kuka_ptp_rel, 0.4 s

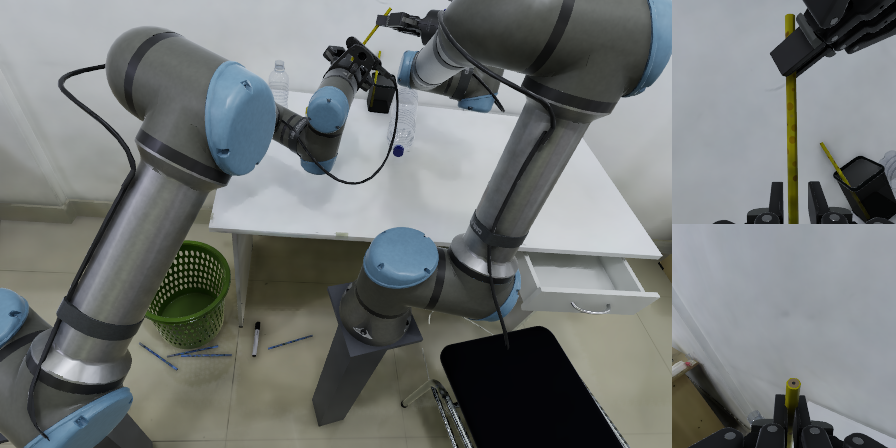R joints -115 -104 -114 8 152 -1, 562 -448 1080, 75 63 -22, 50 -75 -44, 7. L joints -139 -137 -83 32 109 23, 541 -386 1000, 85 -51 -10, -50 -75 -44, 19. Camera -332 0 1478, 58 -29 -76, -28 -95 15

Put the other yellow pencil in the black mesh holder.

R: PTP_REL {A1 0.02, A2 1.31, A3 1.17, A4 -2.47, A5 -0.01, A6 0.02}
R: GRIP(0.0)
L: PTP_REL {A1 -0.13, A2 1.90, A3 -0.78, A4 -1.14, A5 0.13, A6 -0.02}
L: GRIP(18.4)
